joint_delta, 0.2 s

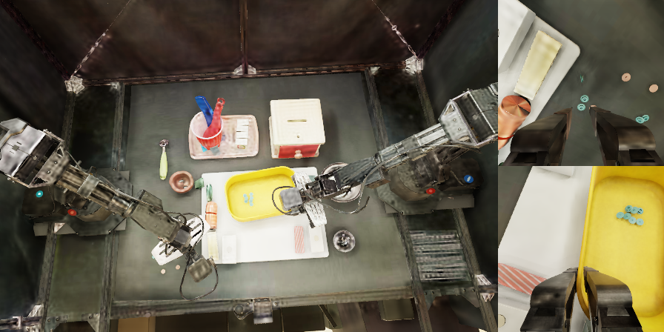R joints 10 -1 46 7 10 -11, -76 -91 51, -12 54 -83, 97 26 2, 5. L joints -29 3 34 0 53 27, -145 197 40, 0 1 -100, -56 83 1, 20. Camera -289 27 976, 36 -2 -93, -6 -100 -1

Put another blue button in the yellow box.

R500500500500500500495 L495512511502474479499
